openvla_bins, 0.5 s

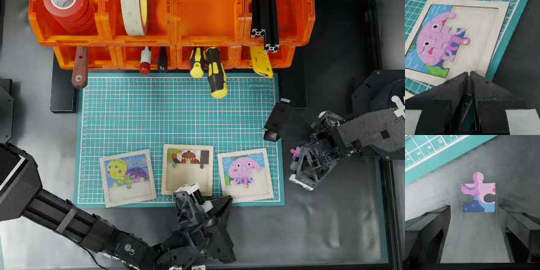R 222 45 780, -4 19 98, 46 -87 19, 41. L 50 138 761, 66 -41 63, 43 89 12, 0. Camera 790, 3 -19 -98

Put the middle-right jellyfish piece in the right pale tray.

128 128 128 128 128 128 188 128 128 128 128 128 128 0
